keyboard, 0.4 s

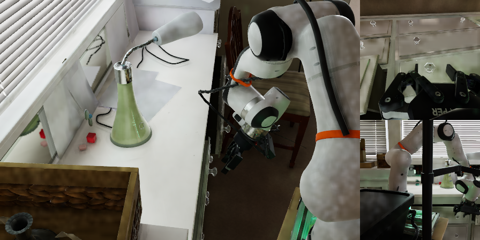R 163 920 890, -49 86 -12, -14 -21 -97, 69. Camera 766, 0 62 78, 100 0 0

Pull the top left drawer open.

> a25 f28 s2 x1
